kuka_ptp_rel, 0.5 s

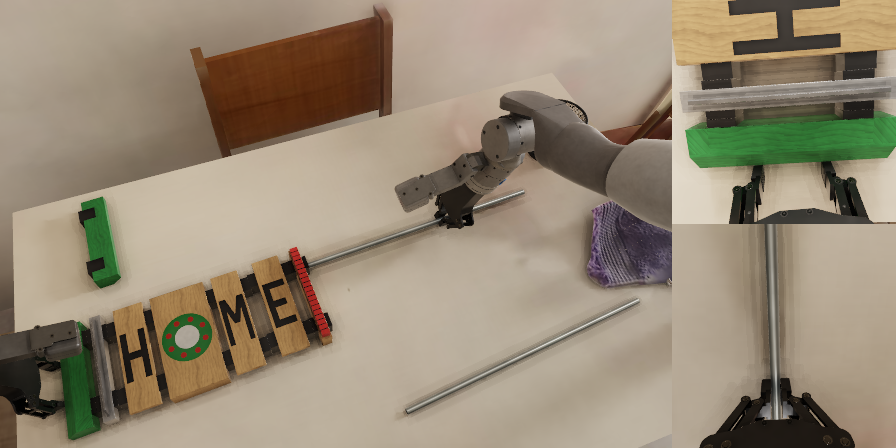R joints 87 43 -122 -59 29 2 50, 531 -327 20, 16 18 -97, 99 3 17, 8. L joints -78 60 102 -72 -20 8 -63, 456 353 18, 4 -25 -97, -100 -3 -3, 55. Camera 121 20 811, 50 -18 -85, -33 -94 0

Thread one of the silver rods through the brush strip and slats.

R: PTP_REL {A1 0.07, A2 -0.56, A3 0.14, A4 -0.85, A5 0.20, A6 1.26, A7 -0.36}
R: GRIP(0.0)
L: GRIP(55.7)
